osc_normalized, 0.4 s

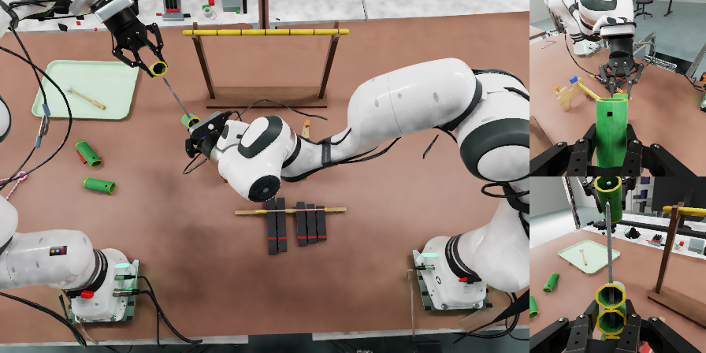R 353 202 266, 70 51 -50, 58 -81 -2, 39. L 479 293 369, -59 -51 -62, -62 79 -6, 40. Camera -90 16 1039, 36 1 -93, -3 -100 -2

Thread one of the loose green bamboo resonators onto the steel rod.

[0.000, 0.000, 0.000, 0.000, 0.000, 0.000, 1.00, -0.005, -0.004, -0.005, 0.000, 0.000, 0.000, 1.00]
